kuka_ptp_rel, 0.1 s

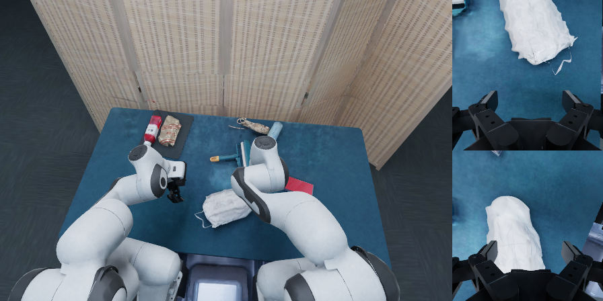R joints 12 -25 9 -154 4 125 46, 334 -124 218, -8 -5 -100, -95 -29 9, 85. L joints -9 -38 9 -170 -19 134 52, 311 189 201, 4 -33 -94, -100 -9 -1, 85. Camera -120 -18 1253, 52 4 -85, 10 -99 2

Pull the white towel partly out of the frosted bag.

R: PTP_REL {A1 0.58, A2 2.05, A3 0.79, A4 0.52, A5 -0.10, A6 1.26, A7 0.09}
L: PTP_REL {A1 -2.26, A2 1.45, A3 1.94, A4 -0.82, A5 -3.20, A6 2.20, A7 2.66}
